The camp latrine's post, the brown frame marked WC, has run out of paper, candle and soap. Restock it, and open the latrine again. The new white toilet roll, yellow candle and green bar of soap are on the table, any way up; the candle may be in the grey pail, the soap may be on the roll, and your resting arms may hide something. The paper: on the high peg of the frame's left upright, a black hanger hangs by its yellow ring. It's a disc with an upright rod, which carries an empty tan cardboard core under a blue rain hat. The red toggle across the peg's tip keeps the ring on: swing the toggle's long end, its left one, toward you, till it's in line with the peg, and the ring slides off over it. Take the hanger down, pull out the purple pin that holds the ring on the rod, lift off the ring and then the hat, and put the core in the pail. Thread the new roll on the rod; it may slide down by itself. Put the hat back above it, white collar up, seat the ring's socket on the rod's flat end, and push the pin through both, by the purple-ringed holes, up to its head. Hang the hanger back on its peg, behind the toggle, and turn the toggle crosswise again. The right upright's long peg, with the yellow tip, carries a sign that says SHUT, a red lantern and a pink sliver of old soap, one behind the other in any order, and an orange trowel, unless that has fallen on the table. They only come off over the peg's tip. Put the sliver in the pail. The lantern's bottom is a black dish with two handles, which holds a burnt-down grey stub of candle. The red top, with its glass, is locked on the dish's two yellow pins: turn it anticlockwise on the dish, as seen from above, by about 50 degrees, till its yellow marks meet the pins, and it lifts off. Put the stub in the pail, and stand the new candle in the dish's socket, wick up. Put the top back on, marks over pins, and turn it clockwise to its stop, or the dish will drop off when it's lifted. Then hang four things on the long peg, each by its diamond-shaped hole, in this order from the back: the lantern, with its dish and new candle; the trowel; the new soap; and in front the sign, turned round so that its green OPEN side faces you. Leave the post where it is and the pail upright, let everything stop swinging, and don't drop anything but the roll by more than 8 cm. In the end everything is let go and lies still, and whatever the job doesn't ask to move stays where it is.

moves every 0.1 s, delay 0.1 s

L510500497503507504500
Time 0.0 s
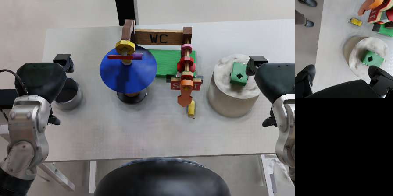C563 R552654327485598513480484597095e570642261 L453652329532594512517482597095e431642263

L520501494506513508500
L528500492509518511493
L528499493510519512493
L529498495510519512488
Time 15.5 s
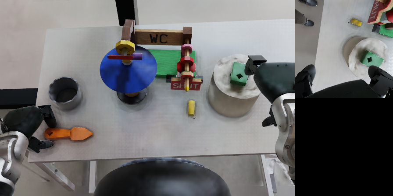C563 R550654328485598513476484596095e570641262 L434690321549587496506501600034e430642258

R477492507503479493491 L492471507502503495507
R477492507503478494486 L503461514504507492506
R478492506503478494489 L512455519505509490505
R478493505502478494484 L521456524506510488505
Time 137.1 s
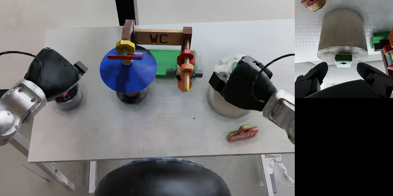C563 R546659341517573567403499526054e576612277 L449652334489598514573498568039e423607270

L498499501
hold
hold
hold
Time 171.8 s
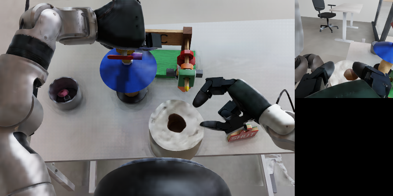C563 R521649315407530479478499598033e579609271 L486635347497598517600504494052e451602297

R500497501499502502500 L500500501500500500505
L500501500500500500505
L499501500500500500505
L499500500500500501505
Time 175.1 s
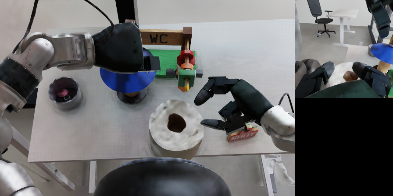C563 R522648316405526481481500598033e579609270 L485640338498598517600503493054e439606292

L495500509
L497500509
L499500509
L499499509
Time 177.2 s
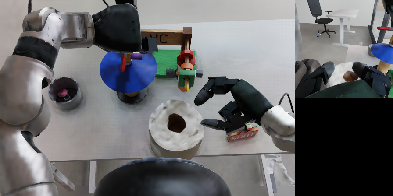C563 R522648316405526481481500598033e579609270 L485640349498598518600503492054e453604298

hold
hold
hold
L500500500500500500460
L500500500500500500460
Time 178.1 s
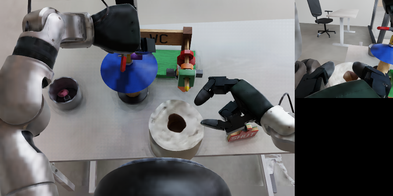C563 R522648316405526481481500598033e579609270 L484641349498598517600504492038e453604298

hold
hold
hold
hold
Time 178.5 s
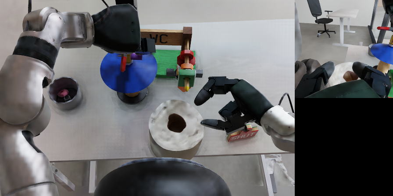C563 R522648316405526481481500598033e579609270 L484641349497598518600505492038e453604298

hold
L500497499500498499490
L500494497501496500490
L501494492501497500490
L503496488
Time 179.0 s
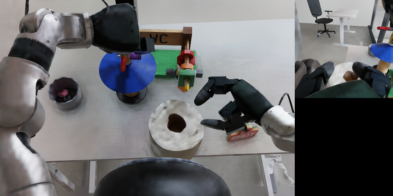C563 R522648316405526481481500598033e579609270 L483640348496598518600505495038e450604297

L504497484
L504498482
L503498479
L503499477
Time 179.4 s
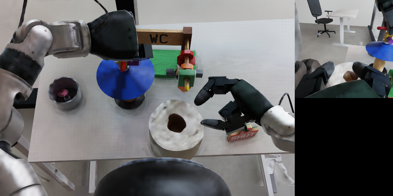C563 R522648316405526481481500598033e579609270 L483639343495598518600505497038e442605293

L503498476
L504499475
L504498476
L504497478
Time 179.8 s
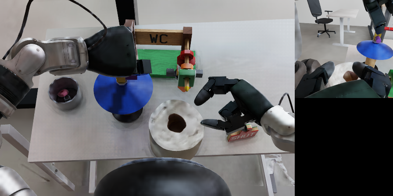C563 R522648316405526481481500598033e579609270 L482640335495598517600506497038e435605288

L504496483502499498490
L503496486501496498490
L500497490501495498490
L496497492501495498490
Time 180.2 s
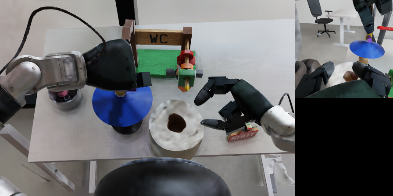C563 R522648316405526481481500598033e579609270 L481640329494598517600506500038e431605284

L491499494502495499490
L487500494502495499490
L483500494502494499490
L481500493502493499490
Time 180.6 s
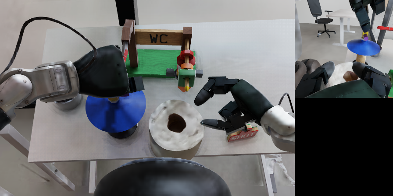C563 R522648316405526481481500598033e579609270 L477641326493598517600506507038e427605279

L481499492501493499490
L484499491501494499490
L492498494501497499490
L494500496502497499490
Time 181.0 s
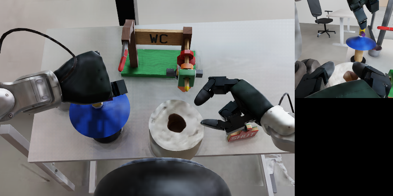C563 R522648316405526481481500598033e579609270 L469641323491598516598506517038e424603272

L493501496502497499490
L494501497
L497503499501498500490
L498506501501498500490
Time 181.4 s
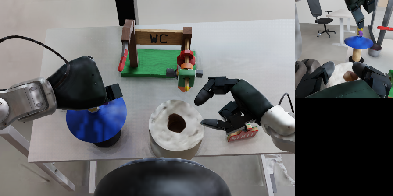C563 R522648316405526481481500598033e579609270 L468641321492598516598505519038e423603269

L498506501
L498506501
L499507501
L499507501
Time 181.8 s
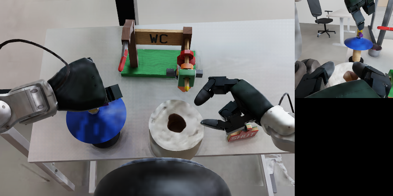C563 R522648316405526481481500598033e579609270 L467644321492598515597504522038e423603269

L499507501
L500507501
L500505500
L500503500
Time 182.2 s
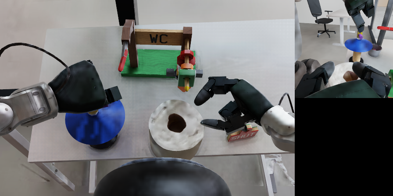C563 R522648316405526481481500598033e579609270 L467645321492598515597504522038e423604269

hold
hold
hold
hold
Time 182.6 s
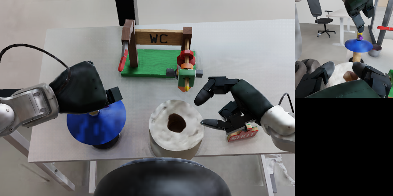C563 R522648316405526481481500598033e579609270 L467646321492598516597504522038e423604269

hold
hold
hold
hold
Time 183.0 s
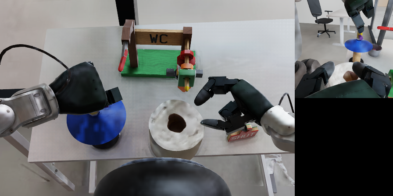C563 R522648316405526481481500598033e579610271 L467646321492598517598504522038e423604269

R493506509500499503500
R486513518501497505500
R480509514502498504500
R478502506503500502500
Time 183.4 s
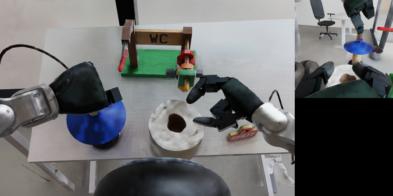C563 R517650319405522478478499597033e577613274 L467646321492598517598504522038e423604269

R472496495
R465494490501500499500
R462494489499501498500
R459495489498501498500
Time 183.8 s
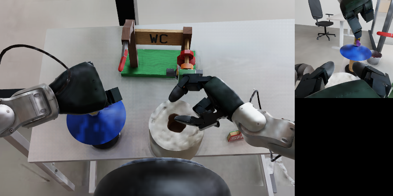C563 R507649318405522480479497598033e574615279 L467646321492598517598505522038e423604269

R473498493
R475499498499501498500
R472499503
R466501508499500498500
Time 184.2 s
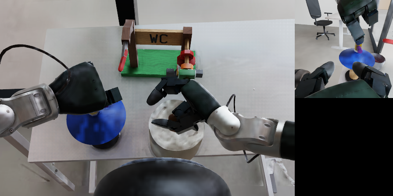C563 R496648316405524480479499598033e569617285 L467646321492598517597505522038e423604269

R471505514499502498500
R482504512e484511509
R487505512e486511506
R488505512
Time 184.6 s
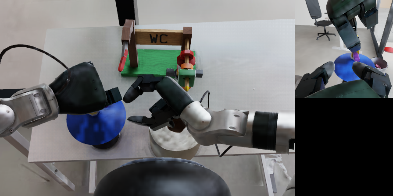C563 R487650319405524480480502598033e561620291 L467646321492598517597505522038e423604269

R485505511
R489504510501500499500
R490502507
R491502505
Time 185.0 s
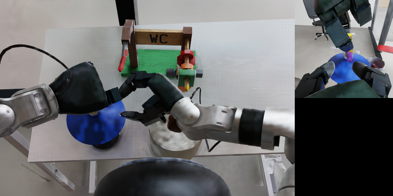C563 R483652323405525481480502598033e557623293 L467646321492598517597505522038e423604269

R491502504
R492502504
R492502503500499500500
R491502503
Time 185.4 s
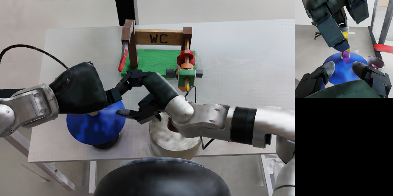C563 R480654324405525481481503598033e554624293 L467646321492598517597505522038e423604269

R493500501
R496499501
R497498500
R497498500
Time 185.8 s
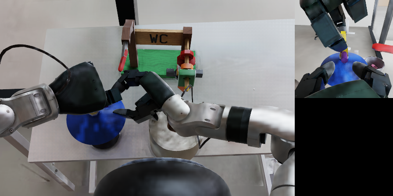C563 R479654325405525480481503598033e553624294 L467646321492598517597505522038e423604269

R497497499
R497497499
R498498499
R498499499
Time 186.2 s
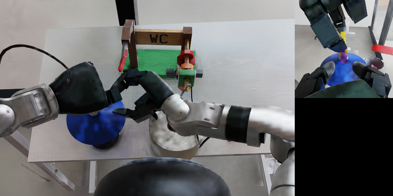C563 R479654325405525480480503598033e552624294 L467646321492598517597505522038e423604269

hold
hold
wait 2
R496500499
R493500498
